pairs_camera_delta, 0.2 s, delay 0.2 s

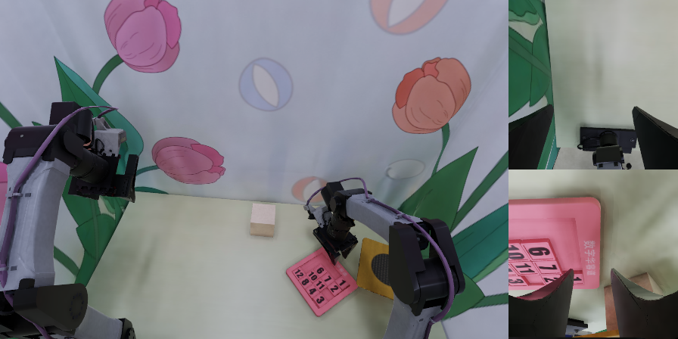R 261 273 822, -1 70 71, 86 -36 36, 41. L -341 62 643, 1 28 96, 100 6 -3, 87. Camera 815, 1 -71 -71

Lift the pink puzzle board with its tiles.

R: position x=+3 y=+18 z=+9 rotation rx=+0.2 ry=-1.1 rz=+0.3 grip=+1 | L: position x=+0 y=+0 z=+0
